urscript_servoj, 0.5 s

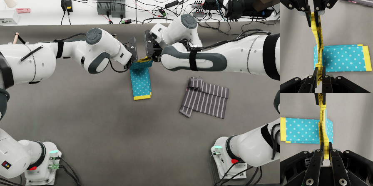R joints 25 8 15 -122 9 152 -66, 496 -89 258, 22 33 -92, 96 10 27, 12. L joints -35 13 -11 -120 -2 160 44, 476 21 240, 28 -37 -89, -96 -9 -26, 12. Camera -66 -7 1043, 39 -2 -92, -3 -100 1
servoj([0.4401, 0.1385, 0.2542, -2.1248, 0.1601, 2.6503, -1.1459]) # right
rq_move(221) # right
servoj([-0.6141, 0.2316, -0.1938, -2.0920, -0.0383, 2.7930, 0.7744]) # left
rq_move(222) # left

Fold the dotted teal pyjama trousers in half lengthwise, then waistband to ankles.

servoj([0.5184, 0.0581, 0.2612, -2.4342, 0.0199, 2.9526, -0.9347]) # right
rq_move(254) # right
servoj([-0.8586, 0.2203, -0.0013, -2.3037, 0.3517, 3.0416, 0.3518]) # left
rq_move(255) # left
